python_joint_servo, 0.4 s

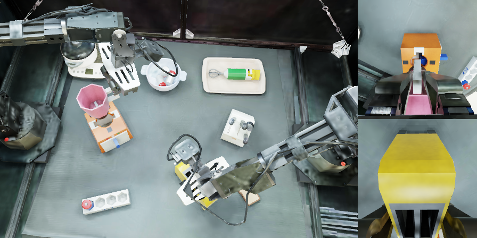R joints 26 15 16 -24 54 89, -123 -70 63, 25 23 -94, -66 75 0, 48. L joints 15 2 4 -4 95 -20, 70 164 213, -11 17 -98, -83 -56 -1, 12. Camera -305 -25 877, 41 1 -91, 7 -100 2
right.servo_j([0.449, 0.263, 0.286, -0.421, 0.950, 1.553])
right.gripper.move(0.048)
left.servo_j([0.260, 0.032, 0.064, -0.063, 1.664, -0.342])
left.gripper.move(0.012)

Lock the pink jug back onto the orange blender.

right.gripper.move(0.004)
left.servo_j([0.255, 0.038, 0.117, -0.066, 1.598, -0.339])
left.gripper.move(0.000)
